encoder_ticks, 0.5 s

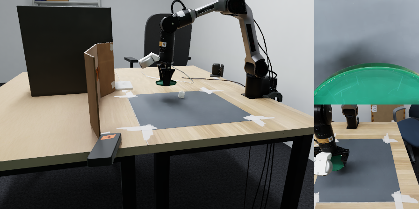R joints -3 111 -86 -1 65 5, 395 -23 83, 5 0 -100, -7 -100 0, 86. Camera 622 932 300, -19 -93 -31, -98 20 0
2017,3306,1071,2035,2790,2105,86

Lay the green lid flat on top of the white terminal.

2028,3145,1263,2029,2750,2119,76
